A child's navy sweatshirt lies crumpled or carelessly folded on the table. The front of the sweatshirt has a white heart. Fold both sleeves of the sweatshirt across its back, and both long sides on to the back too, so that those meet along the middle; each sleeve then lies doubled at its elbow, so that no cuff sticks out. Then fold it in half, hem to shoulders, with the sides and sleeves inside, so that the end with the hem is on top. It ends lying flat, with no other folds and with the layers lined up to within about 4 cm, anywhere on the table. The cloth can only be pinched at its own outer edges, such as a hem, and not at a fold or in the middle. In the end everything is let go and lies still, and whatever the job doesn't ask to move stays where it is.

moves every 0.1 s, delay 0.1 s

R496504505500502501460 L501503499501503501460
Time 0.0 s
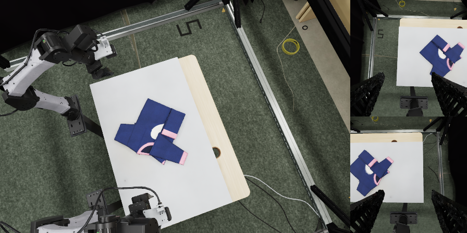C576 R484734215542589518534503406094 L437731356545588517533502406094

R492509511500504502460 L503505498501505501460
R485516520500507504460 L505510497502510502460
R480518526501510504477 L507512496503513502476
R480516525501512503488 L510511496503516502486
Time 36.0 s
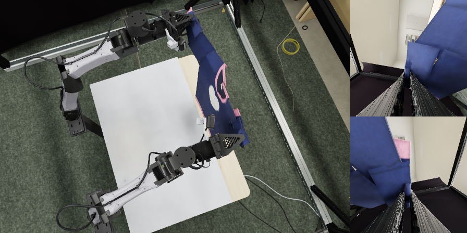C576 R554681273594486531490402484012 L519686379593492535512599492012

L502506501
L503508501
L503507501
L502506501
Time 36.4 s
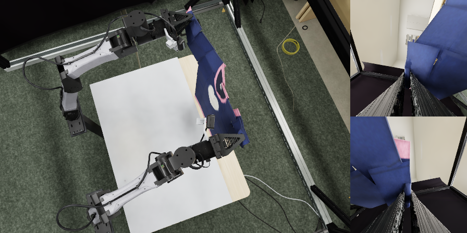C576 R554681273594486531490402484012 L518686379593492535512599492012

L502505501
L502505501
L502504501
L502503501
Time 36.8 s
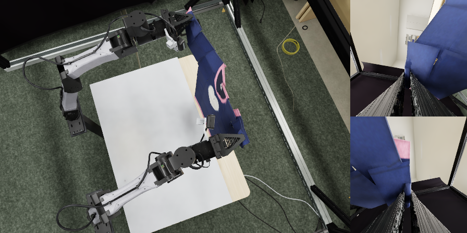C576 R555681273594486531490402484012 L518686379593492535511599492012

L502503501
L502503501
L501503501
L501503501
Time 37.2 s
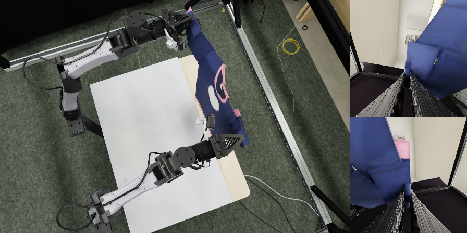C576 R555681273594486531490402484012 L518686379593492535511599492012

L501503501
L501503501
L501503501
L501503500
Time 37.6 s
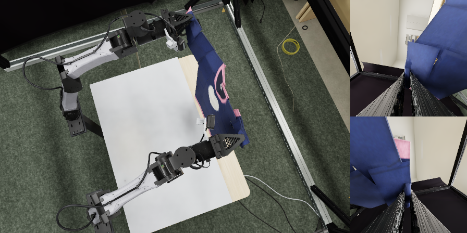C576 R555681273594486531491402484012 L518686379593492535511599492012

L502503500
L501503500
L501502501
L501503501
L501502500
L501502500
L501502500
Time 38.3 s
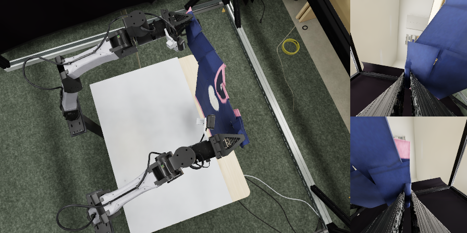C576 R555681273594486531491402484012 L518687379593492535511599492012

L501502500
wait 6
R499503500500499501490 L500503500500500502490
R499507499500499503490 L500504500499500503490
R497516499498499506490 L498508499498500506490
R495524499497498509490 L496510498498501508490
R493531499496498512490 L494510498497501509490
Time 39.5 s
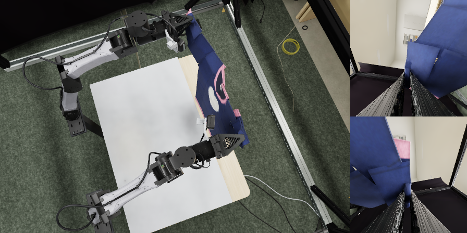C576 R555683273594488531492401486012 L518690379594498535506599490012

R488531497497498514490 L492508497497502509490
R482521493498498513490 L489504494498502509490
R477513491499497512490 L487503493498503509490
R471506489499497512490 L481502491497504510490
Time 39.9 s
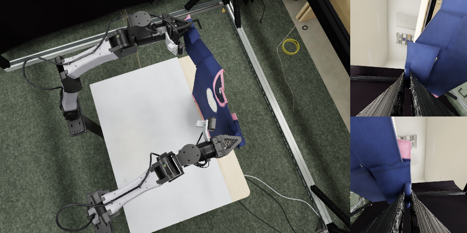C576 R556697274595505531508401493012 L517697379593511535494599485012

R468505489499496513490 L476500489497504510490
R465507489498496514490 L470496488497505510490
R464511489498495515490 L464491486498505510490
R463515490497495516490 L461487484498505509490
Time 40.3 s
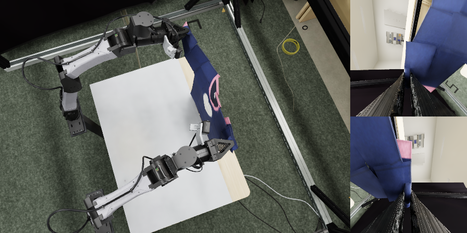C576 R550700271593517532519402496012 L514707377591527532479595479012

R463517490497495517490 L460486483498505509490
R462518490497495518490 L460489482498505509490
R461519489497495518490 L461493483497505510490
R456521488496495520490 L457498482496506512490
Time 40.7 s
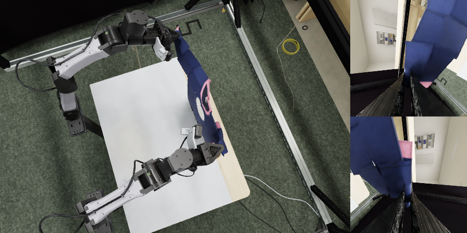C576 R543705268589532532533406502012 L505710374587540528466591476012

R451522486496495521490 L454503481496506513490
R458517489497495517490 L461498483497506509490
R457517488497495517490 L459500481497506510490
R455520488497495518490 L458508480496506512490
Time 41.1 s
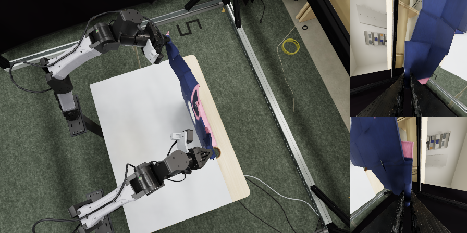C576 R534711265581548532548413509012 L495713371581553524453584473012

R455520488497496518490 L459515481495505513490
R451521486497496519490 L457519481494505514490
R449524485496496520490 L456519480494506515490
R451524486497496519490 L458516480495506513490
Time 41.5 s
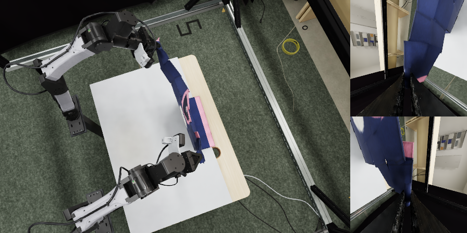C576 R525717261573561531560422515012 L485719368574565520442576470012

R450528486497496519490 L457518479495506512490
R449530486497496518490 L455521479495506512490
R449530486497496517490 L456520479495506511490
R450529486498497515490 L458520480496505509490
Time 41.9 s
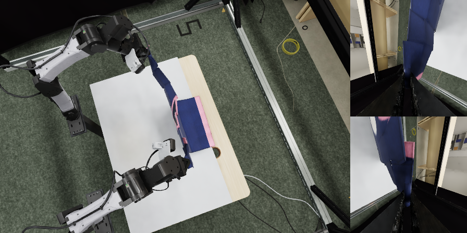C576 R515725257562573528571432520012 L474727364564575515431565469012

R450529488499497514490 L459522479496505508490
R449531488499496513490 L458524479496505507490
R460522492500497511490 L470513484497504504490
R461522492500497510490 L471512485497504503490
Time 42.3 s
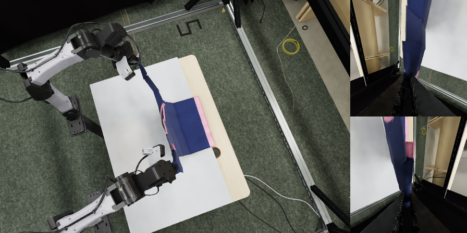C576 R504733253553580526577441524012 L462737360556582511423556468012

R460524493500497510490 L471515484497505503490
R453532490499497512490 L464524482496505505490
R462522493501497509490 L474513486497505502490
R463522493501498508490 L477512486498505501490
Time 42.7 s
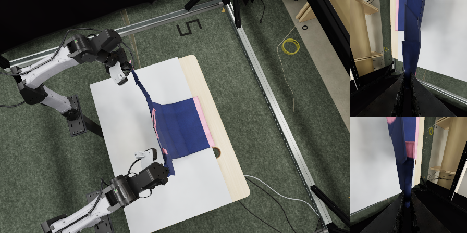C576 R496740250547585524581447527012 L453745357549587508419549468012

R462527492501498508490 L476516485498504501490
R457534491501498509490 L470525483498504502490
R467524494502498506490 L479514488498504499490
R470522496503498504490 L482513490499504497490
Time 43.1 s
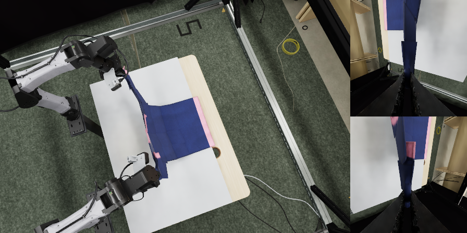C576 R487748247542588522583453529012 L444753353544590505416543468012

R470525496503498504490 L483517490500504497490
R464534494502498505490 L477526486499504498490
R471525496503499504490 L484516488499504497490
R472524496503499504490 L485515490500504496490
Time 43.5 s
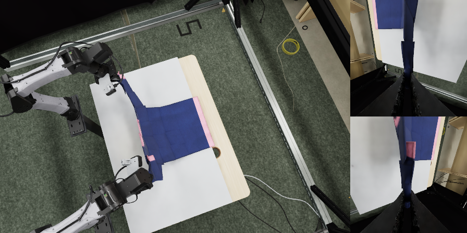C576 R480756245539589522584456531012 L437761350542591504414541468012

R471526495503499503490 L484518489500504496490
R465535492502499505490 L477526487499504498490
R471527494501499504490 L484517489499504498490
R473526493501499504490 L486516490499505498490
